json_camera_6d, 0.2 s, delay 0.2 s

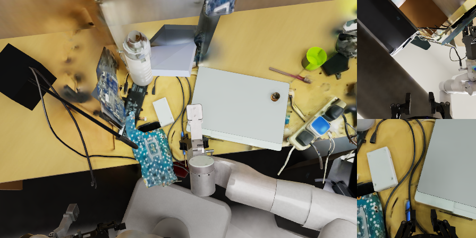R 45 58 960, -5 -31 95, 100 -8 2, 26. L -170 335 894, 95 -18 24, -4 -88 -48, 33. Camera 1000, 0 -24 -97
{"right": {"position": [0.045, 0.058, 0.960], "rotation": [-0.072, -0.946, -0.316, 0.996, -0.083, 0.022], "gripper": 0.026}, "left": {"position": [-0.170, 0.335, 0.894], "rotation": [-0.298, -0.444, 0.845, -0.041, -0.878, -0.476], "gripper": 0.033}}

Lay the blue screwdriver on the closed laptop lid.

{"right": {"position": [0.028, 0.064, 0.962], "rotation": [-0.072, -0.946, -0.315, 0.996, -0.083, 0.021], "gripper": 0.026}, "left": {"position": [-0.170, 0.335, 0.894], "rotation": [-0.298, -0.444, 0.845, -0.041, -0.878, -0.476], "gripper": 0.034}}
